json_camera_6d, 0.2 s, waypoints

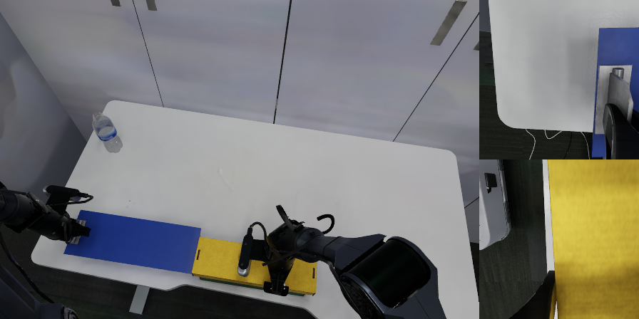R 90 266 850, 0 52 85, 17 -84 51, 91. L -429 187 887, -2 39 92, 99 14 -3, 3. Camera 958, 0 -52 -85
{"right": {"position": [0.090, 0.266, 0.850], "rotation": [-0.986, -0.143, 0.087, 0.168, -0.842, 0.513], "gripper": 0.091}, "left": {"position": [-0.429, 0.187, 0.887], "rotation": [0.145, -0.911, 0.385, 0.989, 0.143, -0.035], "gripper": 0.003}}

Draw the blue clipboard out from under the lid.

{"right": {"position": [0.090, 0.266, 0.850], "rotation": [-0.986, -0.144, 0.087, 0.168, -0.842, 0.513], "gripper": 0.078}, "left": {"position": [-0.428, 0.202, 0.889], "rotation": [0.147, -0.888, 0.435, 0.989, 0.121, -0.088], "gripper": 0.000}}
